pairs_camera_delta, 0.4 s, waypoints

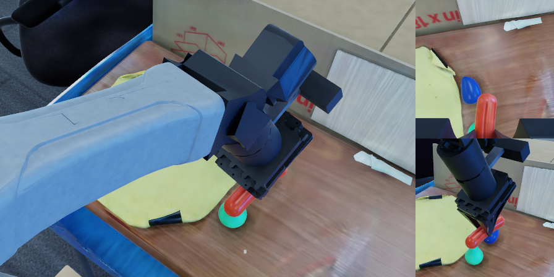R 61 62 581, 35 26 90, 69 58 -43, 22. Camera 591, 0 -60 -80

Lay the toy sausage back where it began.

position x=+74 y=+75 z=-25 rotation rx=+0.1 ry=+6.8 rz=+9.1 grip=-22
